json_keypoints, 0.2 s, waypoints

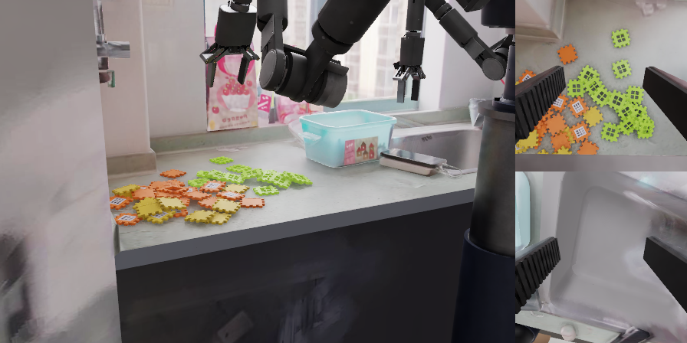R 466 -414 138, -1 4 -100, -4 -100 -4, 75. L 631 203 238, 39 -13 -91, -30 -95 1, 75. Camera -306 1113 409, 65 -71 -29, -74 -67 0
{"right": {"points": [466.9, -418.8, 257.6, 467.5, -366.9, 139.5, 463.8, -461.5, 135.9]}, "left": {"points": [583.2, 219.4, 347.0, 616.5, 158.2, 238.4, 644.7, 248.7, 237.4]}}

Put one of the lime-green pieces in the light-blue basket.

{"right": {"points": [466.8, -418.7, 257.5, 467.3, -366.8, 139.3, 463.7, -461.4, 135.8]}, "left": {"points": [583.6, 207.2, 347.0, 616.2, 144.9, 238.8, 648.6, 234.0, 238.8]}}
